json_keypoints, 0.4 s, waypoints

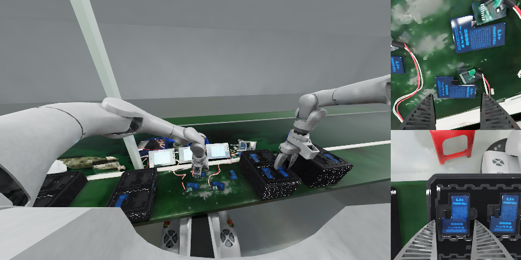R 224 -498 142, 0 0 -100, -10 99 0, 66. L 298 -14 26, 32 -7 -94, 20 98 0, 85. Base. Camera -239 25 654, 88 -1 -48, -1 -100 0
{"right": {"points": [224.0, -498.3, 262.3, 228.5, -540.8, 142.1, 219.7, -454.8, 142.4]}, "left": {"points": [259.4, -5.5, 138.8, 308.6, 37.8, 25.4, 287.9, -65.0, 25.6]}, "base": [0.0, 0.0, 0.000]}

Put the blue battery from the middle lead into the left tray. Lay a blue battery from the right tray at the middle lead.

{"right": {"points": [221.4, -500.1, 256.1, 225.4, -542.5, 136.0, 216.6, -457.4, 136.2]}, "left": {"points": [259.1, -5.5, 134.2, 308.5, 38.0, 20.9, 287.7, -65.1, 21.1]}, "base": [-0.3, 0.1, 0.001]}
